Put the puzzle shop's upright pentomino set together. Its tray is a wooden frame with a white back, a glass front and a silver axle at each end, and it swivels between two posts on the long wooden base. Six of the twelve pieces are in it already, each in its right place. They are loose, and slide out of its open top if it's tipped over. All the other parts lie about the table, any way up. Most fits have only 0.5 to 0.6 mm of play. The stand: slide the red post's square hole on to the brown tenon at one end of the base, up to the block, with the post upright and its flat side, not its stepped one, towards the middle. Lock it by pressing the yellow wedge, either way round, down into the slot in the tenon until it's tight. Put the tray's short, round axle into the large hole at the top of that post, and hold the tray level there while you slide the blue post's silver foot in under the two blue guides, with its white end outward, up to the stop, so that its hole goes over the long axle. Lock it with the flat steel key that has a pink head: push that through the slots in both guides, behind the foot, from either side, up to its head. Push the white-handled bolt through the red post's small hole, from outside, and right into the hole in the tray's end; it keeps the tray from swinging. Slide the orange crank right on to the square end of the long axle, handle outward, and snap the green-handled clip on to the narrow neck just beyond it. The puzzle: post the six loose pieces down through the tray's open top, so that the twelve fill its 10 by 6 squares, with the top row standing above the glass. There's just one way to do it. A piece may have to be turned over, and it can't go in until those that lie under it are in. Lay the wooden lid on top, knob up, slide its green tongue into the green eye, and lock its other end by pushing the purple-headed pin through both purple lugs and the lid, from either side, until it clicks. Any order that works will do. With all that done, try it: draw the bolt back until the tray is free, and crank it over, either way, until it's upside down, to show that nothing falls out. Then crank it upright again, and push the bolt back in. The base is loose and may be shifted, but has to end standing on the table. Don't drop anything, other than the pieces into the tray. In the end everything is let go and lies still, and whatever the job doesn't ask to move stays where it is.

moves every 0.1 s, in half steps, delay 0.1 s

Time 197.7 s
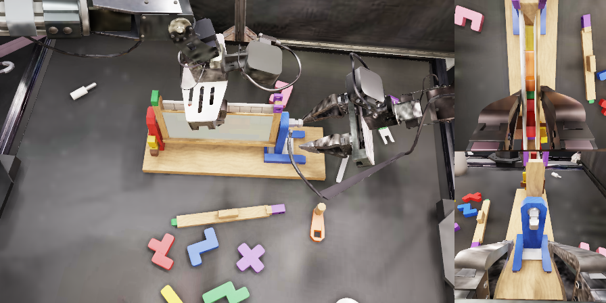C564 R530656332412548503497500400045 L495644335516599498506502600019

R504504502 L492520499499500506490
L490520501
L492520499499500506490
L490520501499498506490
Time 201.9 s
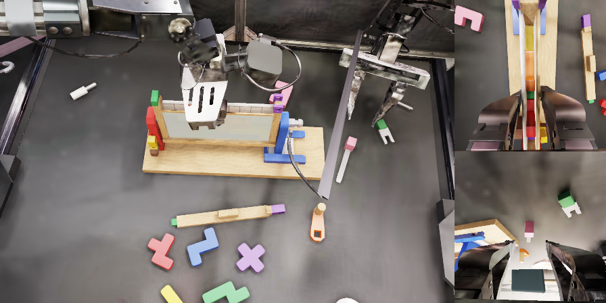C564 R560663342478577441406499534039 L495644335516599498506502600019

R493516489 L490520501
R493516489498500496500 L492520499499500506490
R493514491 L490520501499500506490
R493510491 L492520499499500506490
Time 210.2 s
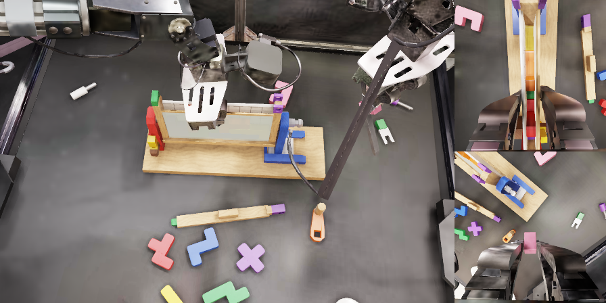C564 R549623326485599500424488437016 L495644335516599498506502600019

R486508481521458492490 L492520499499500506490
R486506479519456492490 L490520501499498506490
R484508481519456490490 L490520501499498506490
R484510481519456490490 L490520501499500506490
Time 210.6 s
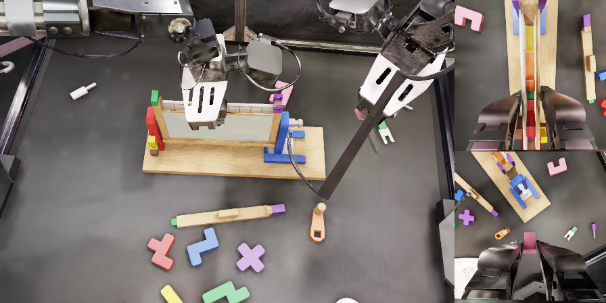C564 R547622323486599508439498421016 L495644335516599498506502600019

R484510481519458490490 L492520499499500506490
R486512479519456490490 L492520499499500506490
R486512481519456490490 L490520501499498506490
R484512483521456490490 L492520501
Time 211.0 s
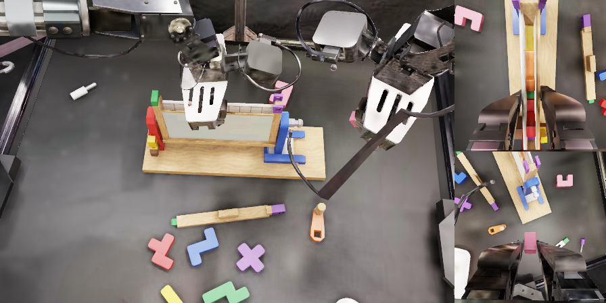C564 R545621319486598516461510408016 L495644335516599498506502600019

R484514481521458488490 L492520499499500506490
R484516481521458488490 L490520501499500506490
R484516481519458488490 L492520499499500506490
R484518481519456486490 L490520501499498506490
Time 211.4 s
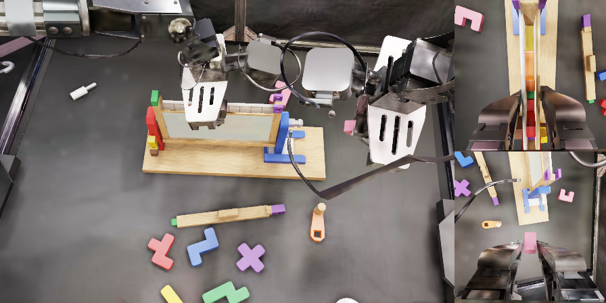C564 R542621316485596525486523404016 L495644335516599498506502600019

R484520481519456486490 L490522501499498506490
R482520481521458486490 L492520499499500506490
R482522481521458486490 L490520501499500506490
R484524481521458484490 L490520501499500506490
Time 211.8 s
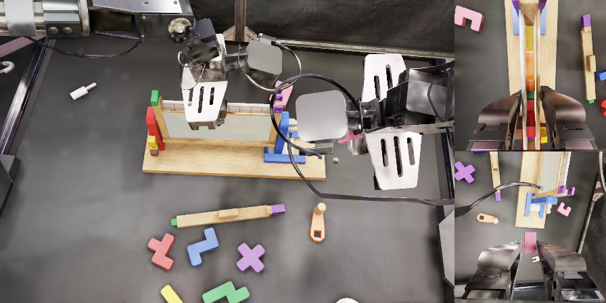C564 R540622313484593532512534407016 L495644335516599498506502600019

R484526481521458482490 L492520499499498506490
R484530481520458480490 L492520499499498506490
R482532481522458480490 L490520501499500506490
R484536481522458480490 L492520499499500506490
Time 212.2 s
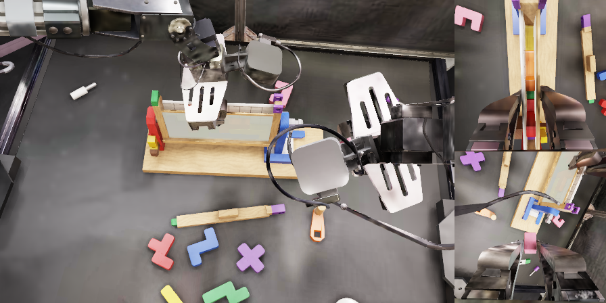C564 R537623310481590539536543417016 L495644335516599498506502600019

R484538481522458478490 L490522501499500506490
R484542481522458476490 L492520501
R484546483522460474490 L492520499499498506490
R484548481520462474490 L492520499499500506490
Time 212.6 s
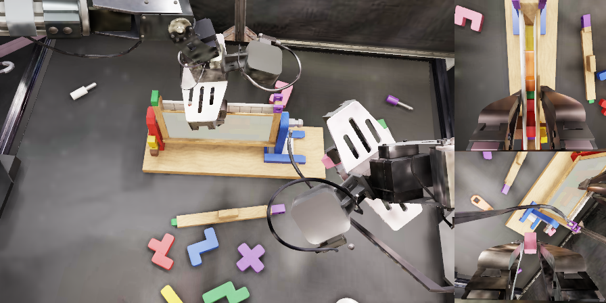C564 R534627306480587546561547437016 L495644335516599498506502600019

R486554483522462472490 L492520501
R488558483522462472490 L492520499499500506490
R488564483521462468490 L492520501
R491570485521464466490 L492520499499500506490
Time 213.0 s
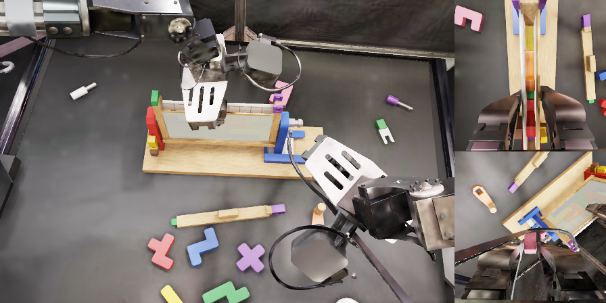C564 R532634304481584551579544457016 L495644335516599498506502600019

R493580489521468462490 L492520499499500506490
R495588488519470460490 L492520501
R495596490518472458490 L490520501
R499598490518472458490 L492520501
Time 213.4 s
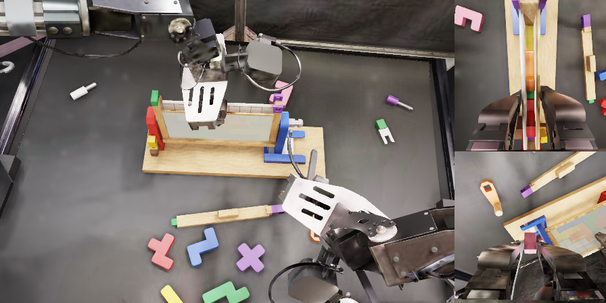C564 R530644302487582556591532474016 L495644335516599498506502600019

R501572494513480469490 L490520501499498506490
R501562494512482473490 L492520501
R502564496512482473490 L490520501499500506490
R499564494512482473490 L492520499499500506490
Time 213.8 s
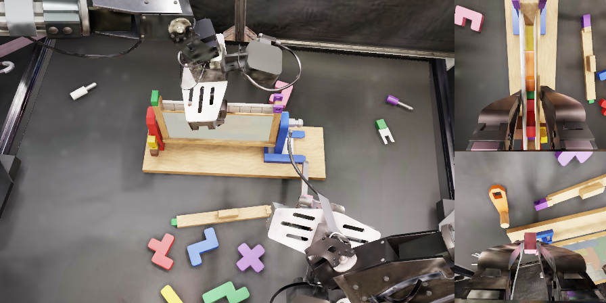C564 R530657301496579561598515487016 L495644335516599498506502600019

R495546494508486481490 L492520501
R498538504507490485490 L490520501499498506490
R499534508505494486490 L492520499499500506490
R499532514505496488490 L490520501499500506490
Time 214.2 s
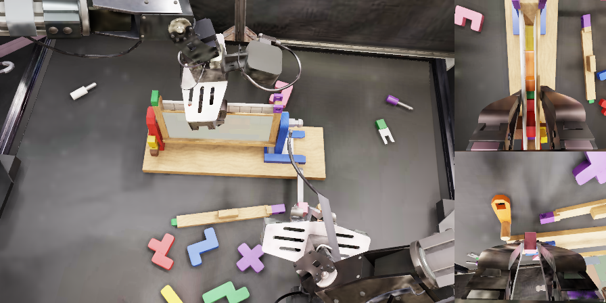C564 R529663300499578563599508492016 L495644335516599498506502600019

R501528514505496488490 L492520501
R501526514505498490490 L492520501
R503524514505498490490 L492520501
R503524514503498490490 L490522499499498506490
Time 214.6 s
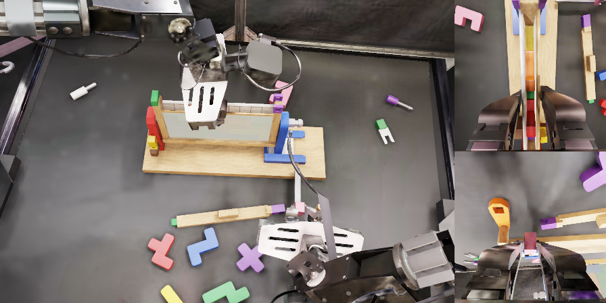C564 R529665302501577564600504493016 L495644335516599498506502600019

R503524514503498490490 L490520501499498506490
R503520510503498492490 L490520501499500506490
R503516506503496492490 L490522501499500506490
R504512504503496494490 L492520501
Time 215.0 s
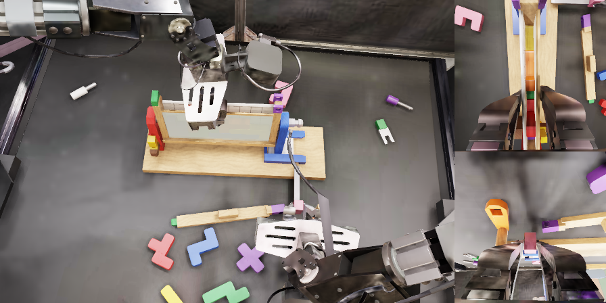C564 R529667303503576565600502493016 L495644335516599498506502600019

R504512504503496494490 L492520499499498506490
R504510504501498494490 L492520501499500506490
R504512504501498494490 L492520499499500506490
R504508502 L492520499499500506490
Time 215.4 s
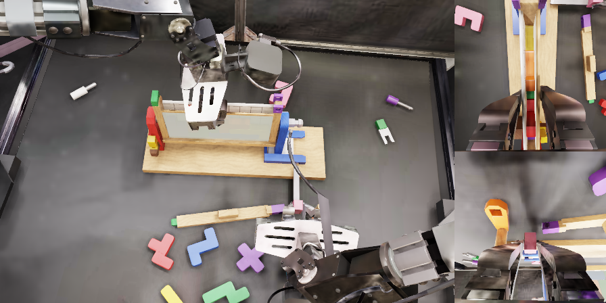C564 R529668303504576565600501493016 L495644335516599498506502600019

R504506502 L492520501
R502502502 L492520499499500506490
L490520501499498506490
L492520499499498506490
R503502506500498502490 L492520499499500506490
R501502510498498504490 L490520501499500506490
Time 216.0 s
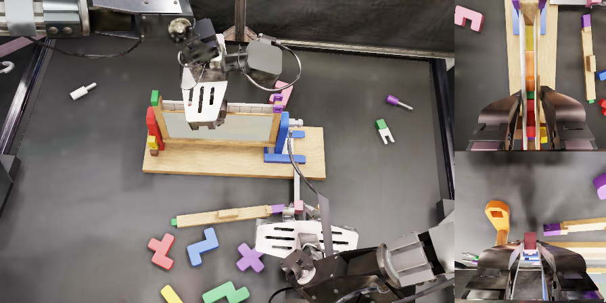C564 R529668304504576565600500494016 L495644335516599498506502600019

R503500510 L490520501499500506490
R505498506 L492520501
R504496504 L490520501
R504496502 L492520501
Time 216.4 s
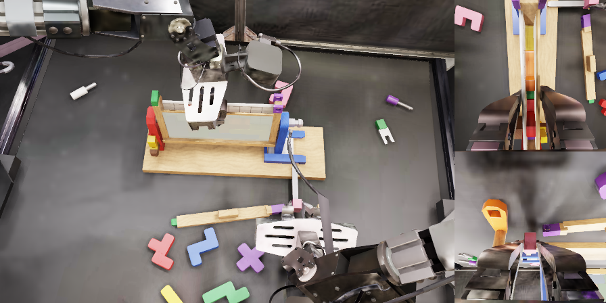C564 R529669304503576565600500496016 L495644335516599498506502600019

R504496502 L490520501499498506490
R504496502 L490520501
R504498500 L490522501499500506490
L492520501499500506490
L492522501499500506490
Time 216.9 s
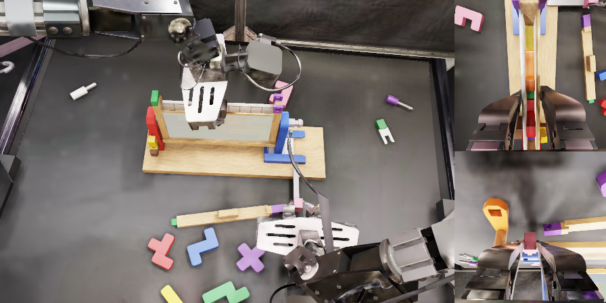C564 R529669305502576565600501495016 L495644335516599498506502600019

L492520499499498506490
L490520501499498506490
L490520501499500506490
R500500504 L492520499499500506490
R501498508 L492520499499500506490
R503500510 L492520499499500506490
R499500512 L492520499
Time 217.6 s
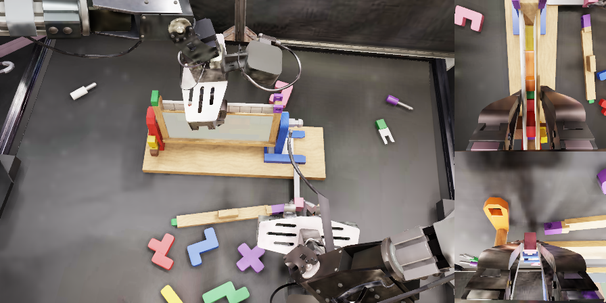C564 R530669305502576565600502495016 L495644335516599498506502600019

R499500512 L490520503
R499502512 L492520501
R501502508 L492520499499498506490
R500500504 L492520499499500506490
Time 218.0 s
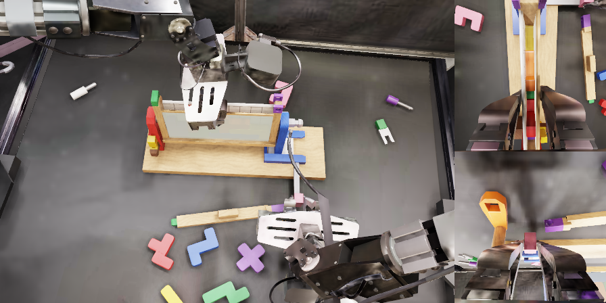C564 R530669307502576565600502494016 L495644335516599498506502600019

L492520499499500506490
L490520501499500506490
L490522501499498506490
L492520501
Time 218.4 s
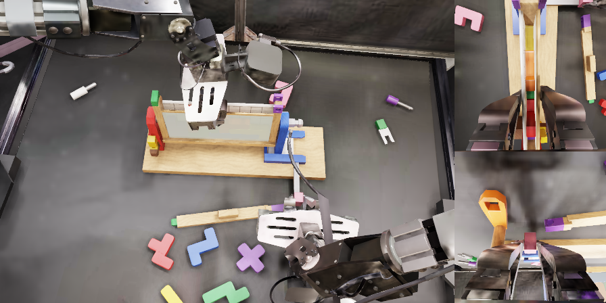C564 R530669307502576565600502495016 L495644335516599498506502600019

L492520501
L490520501499500506490
L492520499499500506490
R501498506 L490520501499500506490
R503500512498500502490 L492520499499500506490
R501498516 L492520499499500506490
R502498518 L490520501499498506490
R504500520 L490520501499498506490
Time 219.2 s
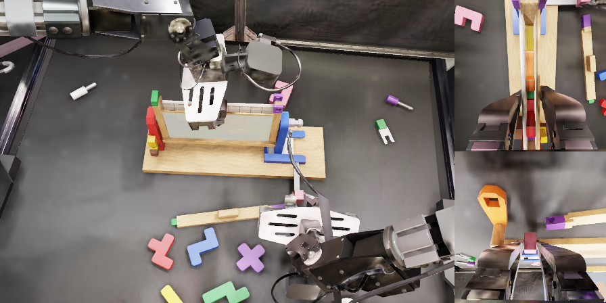C564 R530669308501577564600502495016 L495644335516599498506502600019

R502500524 L490522501499500506490
R500500528 L490520501499500506490
R503500530 L492520501
R502500526 L492520499499500506490
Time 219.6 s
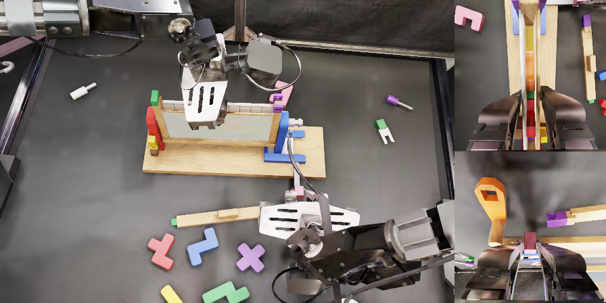C564 R530669312501577564600502495016 L495644335516599498506501600019

R502500520 L492522499499500506490
R502498520 L492520499499500506490
R502498518 L490522499499500506490
R502498518 L490520501499500506490
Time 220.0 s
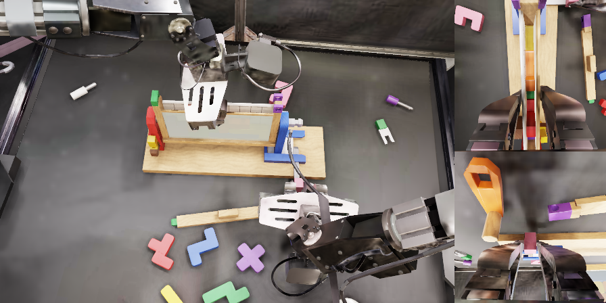C564 R530669314501577564600502495016 L495644335516599498506501600019

R502500520 L492520501
R502500522 L490520501499498506490
R502500522 L492520499499500506490
R502500520 L490520501499500506490
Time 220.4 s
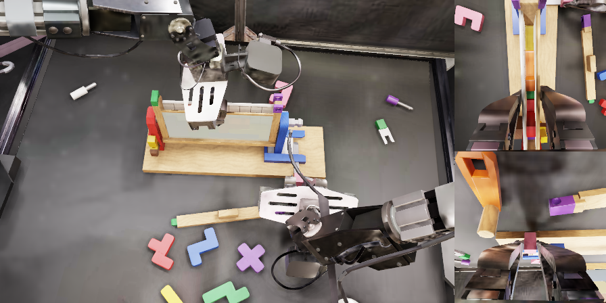C564 R530669317501577564600502495016 L495644335516599498506501600019

R502498518 L492520499499500506490
R502498520 L492520499499500506490
R502498518 L492520501
R500498520 L492520499499500506490
